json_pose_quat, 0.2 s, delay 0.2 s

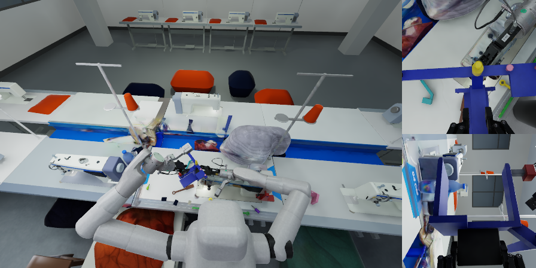R 406 86 309, 19 98 -3, -1 3 100, 56. L 367 160 408, 32 -49 -81, -83 -55 0, 22. Camera -42 72 1210, 64 0 -77, -1 -100 -1
{"right": {"position": [0.406, 0.086, 0.309], "rotation": [0.073, 0.065, 0.714, 0.694], "gripper": 0.056}, "left": {"position": [0.367, 0.160, 0.408], "rotation": [0.147, 0.838, -0.451, 0.270], "gripper": 0.022}}

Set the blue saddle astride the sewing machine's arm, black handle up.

{"right": {"rotation": [0.072, 0.065, 0.713, 0.694], "gripper": 0.042}, "left": {"position": [0.368, 0.173, 0.428], "rotation": [0.147, 0.838, -0.447, 0.275], "gripper": 0.008}}
